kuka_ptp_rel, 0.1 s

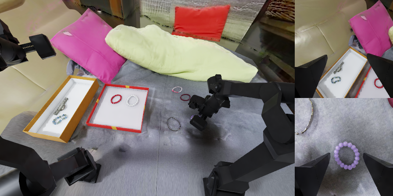R joints -1 98 53 -42 -8 -59, 286 -211 18, 6 14 -99, 85 -52 -2, 69. L joints 38 67 78 -48 1 0, 266 440 329, 63 49 -60, 62 -79 0, 86. Camera -45 4 570, 61 7 -79, 11 -99 0

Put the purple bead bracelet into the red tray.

R: PTP_REL {A1 0.00, A2 0.17, A3 0.06, A4 0.03, A5 -0.02, A6 -0.06}
R: GRIP(58.4)
L: GRIP(85.7)
